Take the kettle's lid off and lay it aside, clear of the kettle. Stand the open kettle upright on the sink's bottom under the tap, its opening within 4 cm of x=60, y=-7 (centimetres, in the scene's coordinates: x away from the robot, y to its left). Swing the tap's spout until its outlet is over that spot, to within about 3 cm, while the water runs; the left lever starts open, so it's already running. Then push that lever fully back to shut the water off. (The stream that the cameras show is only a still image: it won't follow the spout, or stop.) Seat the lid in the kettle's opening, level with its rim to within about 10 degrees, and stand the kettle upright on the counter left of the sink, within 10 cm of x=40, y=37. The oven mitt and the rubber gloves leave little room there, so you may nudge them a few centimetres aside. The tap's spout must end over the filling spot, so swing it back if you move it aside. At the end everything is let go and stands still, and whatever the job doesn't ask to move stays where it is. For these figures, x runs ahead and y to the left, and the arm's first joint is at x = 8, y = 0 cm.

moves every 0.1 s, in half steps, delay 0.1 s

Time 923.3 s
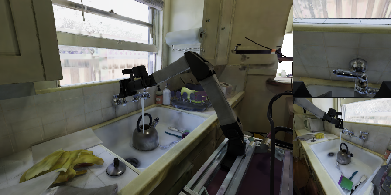C514 R462553466423530556559501581044

R524556457487496480500
R520560458485494478500
R518560458485494478500
R518560458485494478500
R518560458485494478500
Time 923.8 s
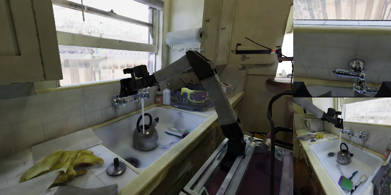C514 R463553466423529557560501580044

R517558462485494480500
R516550470487496480500
R519544478486496482500
R518536486488498484500
R514530488491498489500
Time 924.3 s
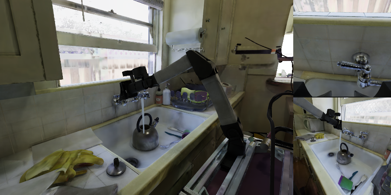C514 R464557462424535554558500581044

R511522491493498491500
R507516495495498495500
R502506498
hold
R496498499
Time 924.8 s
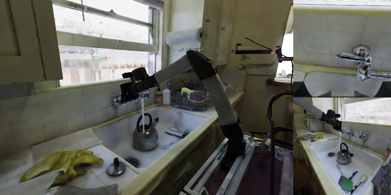C514 R465560461426540553558500581044

R496496499
R496496499
R496496501
R498496502
R498496502
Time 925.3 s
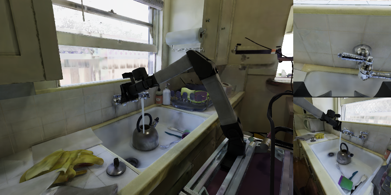C514 R465560460425540552557501582044

R498496502
R498496502
R498496502
R495498495
R488506472504496503500
R478518438504492503500
R468530397505486505500
R459534359507482507500
R463532335510480512500
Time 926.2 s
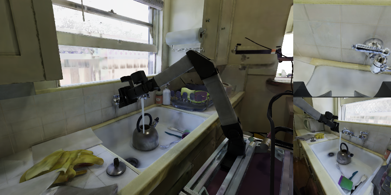C514 R461569440420543542547501588044

R476528325512480516500
R493522321513482520500
R511516320513482524500
R529512322510482528500
R548506331510482530500
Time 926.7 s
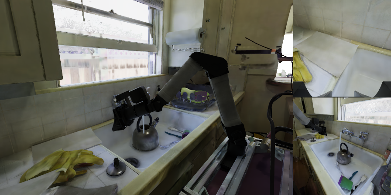C514 R465580401412540525527499596044

R562498347508484531500
R569490368504486531500
R572482391502490531500
R569476415500492530500
R559474438500496526500
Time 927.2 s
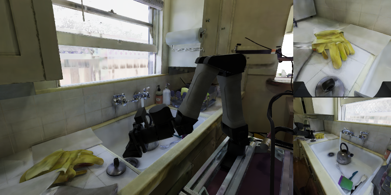C514 R485587367406532506506499600044

R546474460499500524500
R525472483497504520500
R506474501498508516500
R497478510498510512500
R495482509501508510500
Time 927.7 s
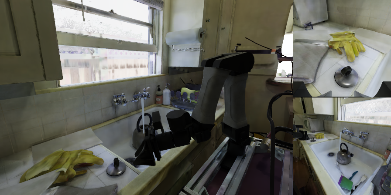C514 R490585363403526503504500600044

R497488510501508508500
R499492510501508506500
R499494510501508504500
R501498508502506502500
R501500506
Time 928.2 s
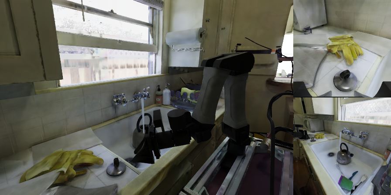C514 R489583363403523506506501600044

R501502504
hold
hold
R500504498
R500504498
R500504498
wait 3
R479518503
R461532507
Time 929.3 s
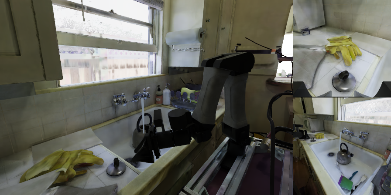C514 R489583364403522507507500600044

R438542509
R428530508
R430512506499496508500
R439500500499494510500
R448498497499494506500
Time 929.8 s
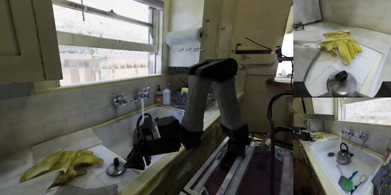C514 R480592366404525509510500600044

R454500498499494504500
R460500500502494502500
R467508501502494500500
R471512502502494498500
R472512500502494498500
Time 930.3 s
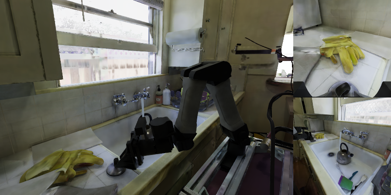C514 R474591365403522509510501600044

R472510500502494498500
R471510502503494496500
R477512503503494496500
R486514502503494494500
R492520501503494492500
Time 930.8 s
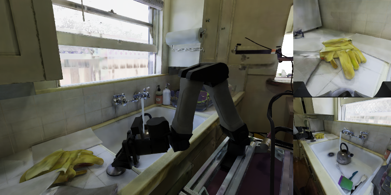C514 R470590365402520509510502600044

R494522501503494492500
R494520501503494492500
R494520501503494492500
R496518501503494492500
R498514500503496494500
R500510498
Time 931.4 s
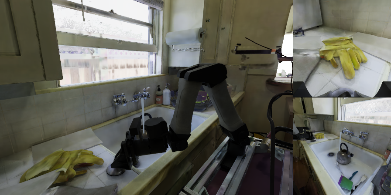C514 R470592366403522507507501600044

R500506498
hold
hold
hold
hold
R500498500500500500460
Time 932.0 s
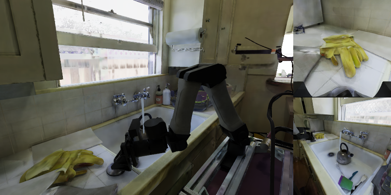C514 R470593365403523506506500600037

R500498500500500500460
R500498502500502500470
R500498502500502500471
R500498502500502500471
R500498502500502500471
R500476500
R500454500
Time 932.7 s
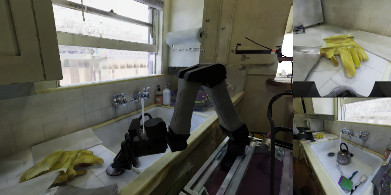C514 R470593365403523506506500600029

R502422500
R500392500
R496386499499500508490
R494400499499500510490
R498442500
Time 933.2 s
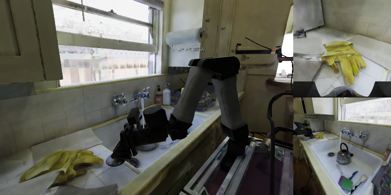C514 R469578365403523506506500600029

R502472500
R502480500
R498472500
R496466499499500508490
R494462499499500510490
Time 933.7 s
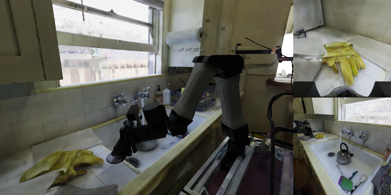C514 R470580366404527506506499600029

R494462499499500510490
R494468499499500510490
R496480499499500506490
R496490499
R496494499
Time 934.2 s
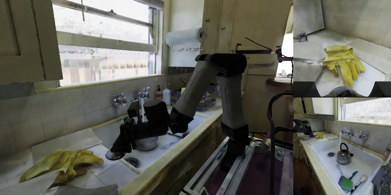C514 R470576365403524506506500600029

R498494500
R498496500
hold
R499500510500502502490
R494504540500506502490
R490514583500514502490
R489526636500524502490
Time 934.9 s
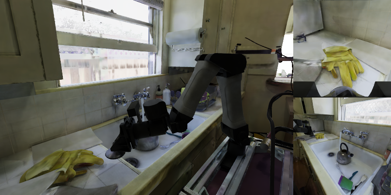C514 R469575374403523512512500599029

R498540675500530500490
R512562702498532498490
R534578717499534494490
R557582724499534494490
R580580721499534496490
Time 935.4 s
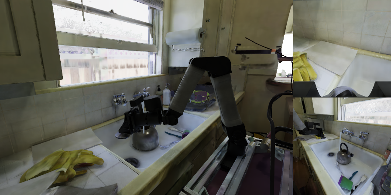C514 R473581416410522538539500592029

R600576708498532498490
R617574690498530498490
R626572663498526498490
R625568633498522498490
R614566597496516499490
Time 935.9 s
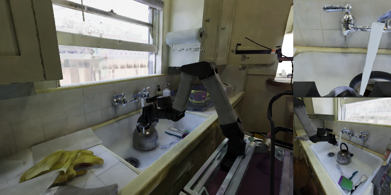C514 R497589461425521563565500576029

R590560561496510497490
R559554524494502497490
R529548496494496497490
R511546479492494497490
R506548473493494495490
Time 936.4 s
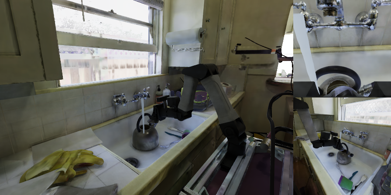C514 R509591473430518569571500571029

R508550473491494495490
R510550473491496493490
R510552473491496493490
R507546479491496493490
R502528486494496497490
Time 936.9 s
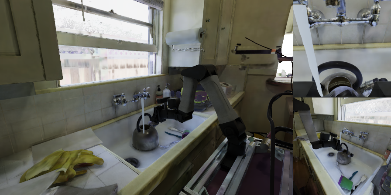C514 R510597470430523567570501572029

R497506494
R498496498
R498496500
hold
hold
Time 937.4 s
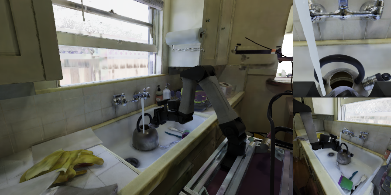C514 R510597470429523567569501573029

hold
R484510510500502500490
R471518516500504500490
R471518518
R470510526500506500490
R477502533502510502490
